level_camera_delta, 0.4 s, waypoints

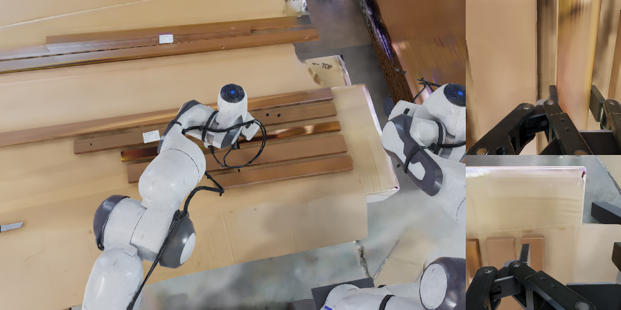R 492 1046 407, 0 100 0, 16 0 -99, 85. L -1 1235 528, 0 100 0, -16 0 99, 36. Camera 1260, 0 93 36, 100 0 0

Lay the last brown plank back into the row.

R500500500500500500501 L502503504500500500515
